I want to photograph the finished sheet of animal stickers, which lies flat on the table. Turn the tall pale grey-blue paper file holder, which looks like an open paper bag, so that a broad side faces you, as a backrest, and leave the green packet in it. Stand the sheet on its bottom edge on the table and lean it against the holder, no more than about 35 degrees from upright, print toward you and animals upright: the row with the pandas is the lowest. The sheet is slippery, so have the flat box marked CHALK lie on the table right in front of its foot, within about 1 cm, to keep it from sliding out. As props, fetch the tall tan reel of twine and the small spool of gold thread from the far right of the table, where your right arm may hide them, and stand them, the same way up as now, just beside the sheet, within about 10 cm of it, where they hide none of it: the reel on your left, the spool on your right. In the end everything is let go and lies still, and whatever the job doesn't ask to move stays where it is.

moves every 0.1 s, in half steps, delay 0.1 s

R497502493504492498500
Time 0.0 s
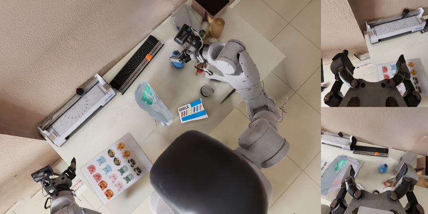C578 R513736363429557541550500586121e605751296 L390766244461556573588500547121e481762170

R496504488507482493500
R496508481510474490494e548462515
R497510479513470487494e559452521
R500516478516468484492
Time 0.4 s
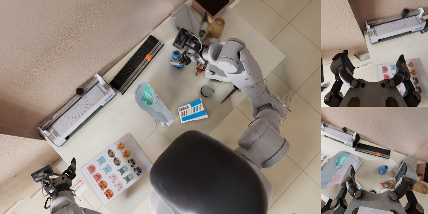C578 R511736359425558532534491594116e609747298 L390766244461556573588500547121e481762170

R497516476513468485495
R495514475512468486493e531458521
R494510477513468487495e532452524
R499514477516466484493
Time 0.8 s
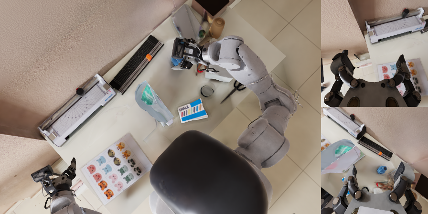C578 R510738353425562520509479597108e615740302 L390766244461556573588500547121e481762170

R497514476515466486495
R494510477513468487493
R494508477513468487495
R494508477513466487494
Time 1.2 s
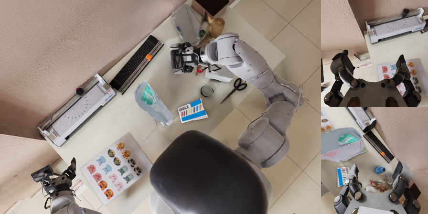C578 R508741347428568508482470594100e617732306 L390766244461556573588500547121e481762170

R493508478513468487500e507452529
R493506478516468487493e506448531
R497508479517466485495
R496508478515466486493
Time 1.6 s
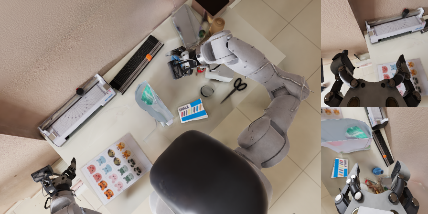C578 R507743341434575498456464582092e617724312 L390766244461556573588500547121e481762170

R493506478513468487495
R493504478515468488493e503420531
R493504478515468488500e514370536
R508508488518468484494
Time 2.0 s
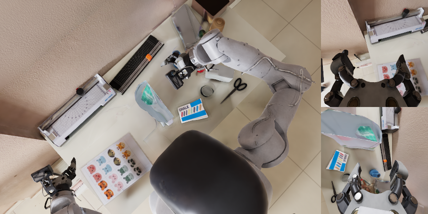C578 R504745335441580489435461566084e616714317 L390766244461556573588500547121e481762170

R503506485521470487500e495388521
R504500493514474490500e492392516
R507502490516466487495e482372516
R508504488518460484495e468350515
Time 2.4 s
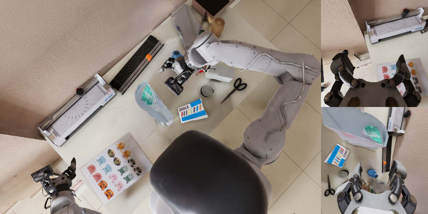C578 R502746331446583486426461554079e614699322 L390766244461556573588500547121e481762170

R510506485523452480493e457344514
R518508488529448476495e448338508
R525508495532448474494e443344502
R527508499534450472500e440360496
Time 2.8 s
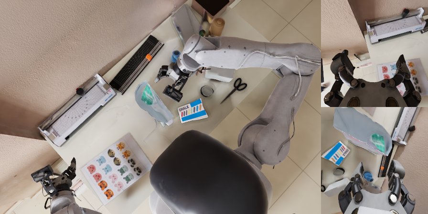C578 R500749323456588480412463530071e606685324 L390766244461556573588500547121e481762170

R520504499530456477493e440392493
R502502489523464484495
R495506479516466487493
R494508474515464486495
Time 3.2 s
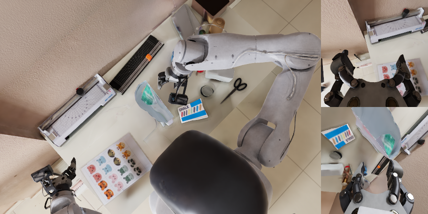C578 R502750321473595486404473497063e595667324 L390766244461556573588500547121e481762170

R492510473515466486493e437446489
R492510473513466487500e433440481
R496508478516464487494
R496508478516464487500
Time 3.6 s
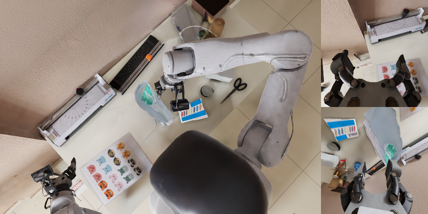C578 R501752316485598491406483471056e584659322 L390766244461556573588500547121e481762170

R494508477513468487494
R494508477510474490495e439452466
R496508481508478491500e442448461
R502502497509488494500
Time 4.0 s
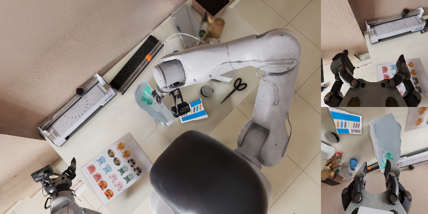C578 R500754311493600496413492452049e573652318 L390766244461556573588500547121e481762170

R499502494506490495500
R498504492506486495500e464470468
R496504488506484495500e458464462
R500502493509486494500
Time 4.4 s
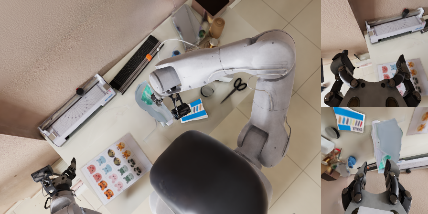C578 R500754310497600500417497444049e567647313 L390766244461556573588500547121e481762170

R498504492506486495500
R500502493502492497500
R501500496e488490485
Re492490487
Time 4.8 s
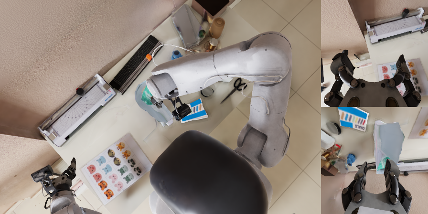C578 R500755308499600502420500440049e563644309 L390766244461556573588500547121e481762170

hold
hold
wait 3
R499522497
R497540498
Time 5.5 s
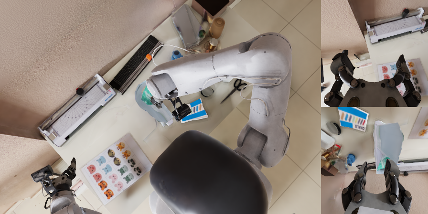C578 R499756309498600503420500440049e562644309 L390766244461556573588500547121e481762170

R501544496
R501526496e477502494
R501522498e480498491
R499520504
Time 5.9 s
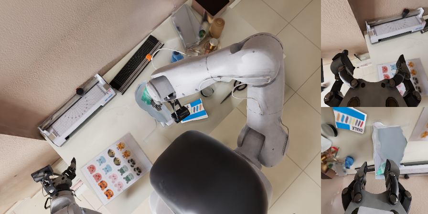C578 R499762308499600502420500440049e558646310 L390766244461556573588500547121e481762170

R501522503
R499518502
R500514500
R499514502
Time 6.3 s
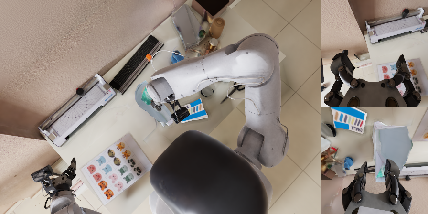C578 R499765308499600502420501440049e556647310 L390766244461556573588500547121e481762170

R499514502
R499514502
R499510502
R499506502500500500460e492498494
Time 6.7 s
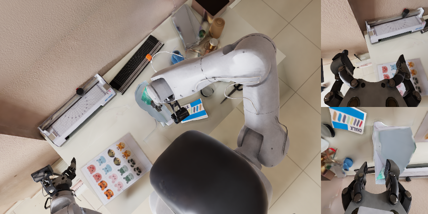C578 R499768308499600502420501439049e555648310 L390766244461556573588500547121e481762170

R499502502500500500460e493496493
R499500504503500499464
R498498503502500501483
hold
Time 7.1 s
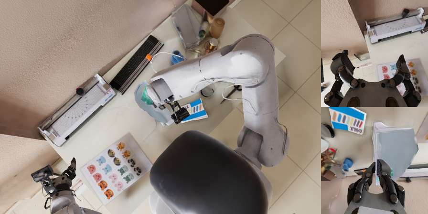C578 R499768308500600502420501439002e554648310 L390766244461556573588500547121e481762170

hold
hold
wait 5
R498488499
R497476498
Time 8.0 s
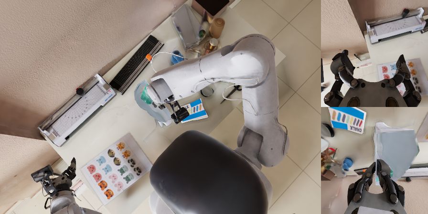C578 R499767308499600502420501439002e554647310 L390766244461556573588500547121e481762170

R493478496500516500499
R488488492500532500499
R484494492500536500499
R481498492500536500499
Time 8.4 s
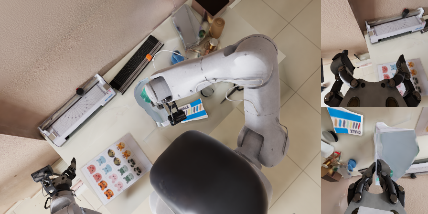C578 R497764307499600503410501456002e554646308 L390766244461556573588500547121e481762170

R481500489500536500499e469490474
R482502488500536500499e464484464
R483500496503536499499
R483498496501536498499
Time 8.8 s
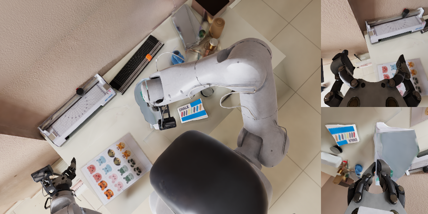C578 R493764304500600502402500483002e549645304 L390766244461556573588500547121e481762170

R482498495501536498499
R483500493503536499499
R483500493503536499499
R483498493501536498499
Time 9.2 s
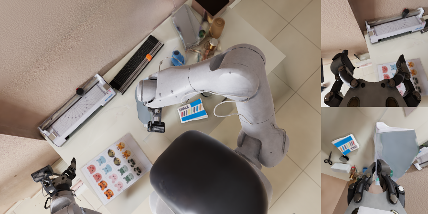C578 R490764303501600501401501511002e544643299 L390766244461556573588500547121e481762170

R481498496503536499499
R481500496503536499499
R482500495503536499499
R483498493502536501499
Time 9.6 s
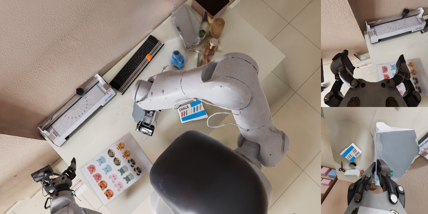C578 R486764301502600501408501538002e539643293 L390766244461556573588500547121e481762170

R483498493500536500499
R482500495501536498499
R487506498503524499499
R491510499503512499499e497512515
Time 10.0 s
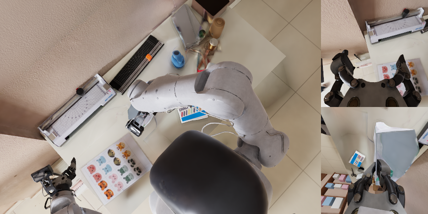C578 R483764300502600501420501559002e536643289 L390766244461556573588500547121e481762170

R496512499500508500499e502514526
R494514491496508502499
R495514494498508499499
R496512495498508499499
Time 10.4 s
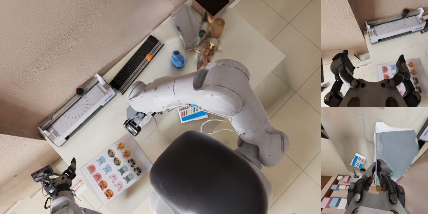C578 R482766300502600501423501564002e535645291 L390766244461556573588500547121e481762170

R495510497e498510513
R498506499e501506513
R498502496
hold
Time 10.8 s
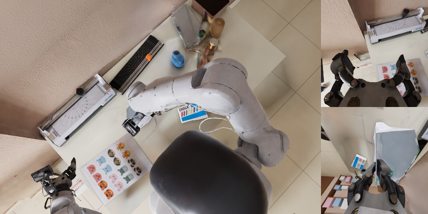C578 R482768300502600501425501566002e535646292 L390766244461556573588500547121e481762170

hold
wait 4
R498500499500500500514
R500498500500500500514
R500484500500500500531
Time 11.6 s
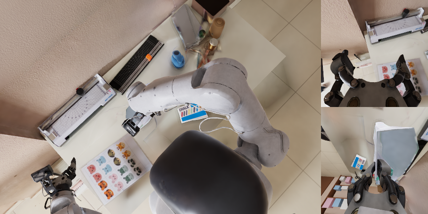C578 R481768300502600501425501566013e535645292 L390766244461556573588500547121e481762170

R501470498501500498522
R500438500502500501522
R502410501502500501512e552462499
R499438504502500501507e539478507
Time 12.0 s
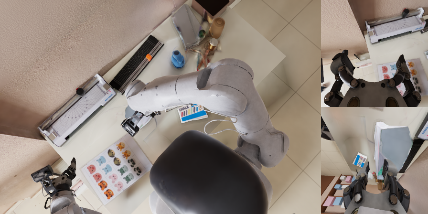C578 R482756300503600502425501566043e539642290 L390766244461556573588500547121e481762170

R496478499
hold
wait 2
R528500490499506502509
R557502481498512503509
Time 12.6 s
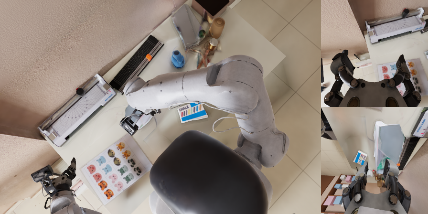C578 R483754299501600501426500567048e545639291 L390766244461556573588500547121e481762170

R572504476496514502521
R572504479498514503517
R572504479498514503510e560482514
R551502486499510502500e546492517
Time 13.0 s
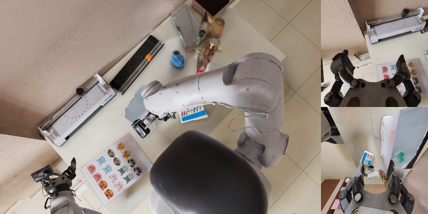C578 R497755295499600500433499574069e553635291 L390766244461556573588500547121e481762170

R548510489496510502514
R559520494497514505514
R568526496498514503508
R563534504496514502511
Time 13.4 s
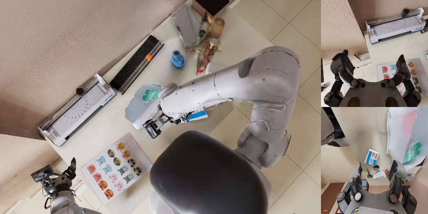C578 R508758294496600499439499580082e561634295 L390766244461556573588500547121e481762170

R557542512496516502510
R558548515496516502506
R556552517496514502511e522528549
R554554520496516502510e522534553
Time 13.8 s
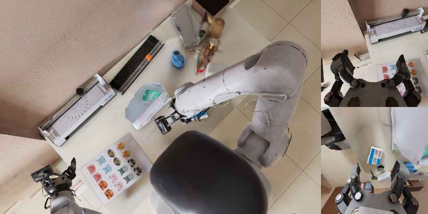C578 R518767298493600498447498585095e565636300 L390766244461556573588500547121e481762170

R550556515493516503506
R538540509494510501500
R538540511496512499510
R543548519498514503510
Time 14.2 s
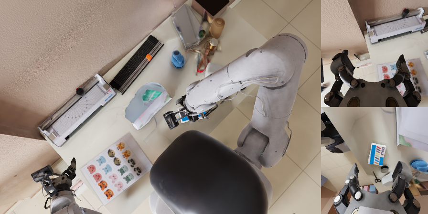C578 R526776302490599496455499589105e568642308 L390766244461556573588500547121e481762170

R551552520496514502506
R541538511496510499500
R531532511497510501510
R527532514499508502510e516528526
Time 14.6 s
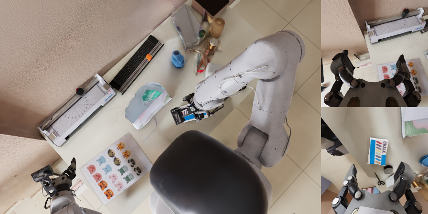C578 R533784305488599496462499592114e570647314 L390766244461556573588500547121e481762170

R528530512497508501506e518526524
R522524507497508501500
R516518508499506502500
R514514507
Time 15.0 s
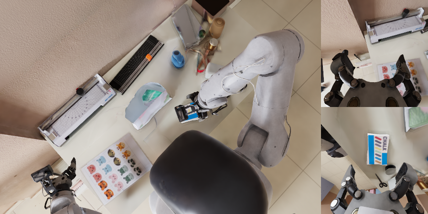C578 R537788307486599495466500594120e572651317 L390766244461556573588500547121e481762170

R513512506500504500500
R511512505
R509510504
R508510506500504500500
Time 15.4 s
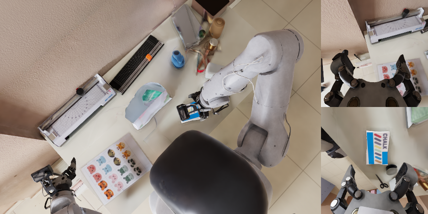C578 R539790308486599495467500594120e572653319 L390766244461556573588500547121e481762170

R508510506
R508508503
R506504502
hold
